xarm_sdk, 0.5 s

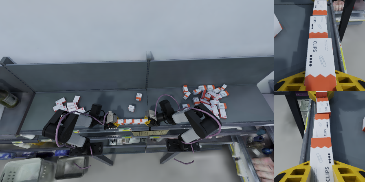R 161 -80 30, -2 88 -47, 100 2 -1, 19. L 161 108 19, 0 -88 -48, -100 -1 1, 19. Camera -178 -18 953, 54 -1 -84, -4 -100 -1
right.set_servo_cartesian([160.6, -80.0, 30.0, -178.7, -62.0, 90.1])
right.set_gripper_position(168)
left.set_servo_cartesian([161.4, 108.4, 18.8, 179.0, -61.2, -88.9])
left.set_gripper_position(168)

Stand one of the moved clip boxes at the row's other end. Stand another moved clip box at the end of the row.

right.set_servo_cartesian([163.2, -81.4, 27.4, -179.6, -61.2, 90.0])
right.set_gripper_position(0)
left.set_servo_cartesian([163.0, 108.5, 17.8, 180.1, -60.9, -89.5])
left.set_gripper_position(0)
